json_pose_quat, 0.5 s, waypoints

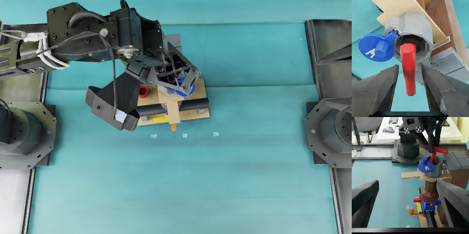R 1 -230 403, 0 99 -14, 100 0 -1, 60. L 65 27 309, 21 -15 -96, 53 85 -2, 23. Camera -158 -3 784, 26 2 -96, 0 -100 -2
{"right": {"position": [0.001, -0.230, 0.403], "rotation": [0.465, -0.536, -0.531, -0.464], "gripper": 0.060}, "left": {"position": [0.065, 0.027, 0.309], "rotation": [0.126, 0.272, 0.953, -0.045], "gripper": 0.023}}

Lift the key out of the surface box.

{"right": {"rotation": [0.465, -0.536, -0.531, -0.463]}, "left": {"position": [0.069, 0.025, 0.307], "rotation": [0.129, 0.270, 0.953, -0.047], "gripper": 0.024}}
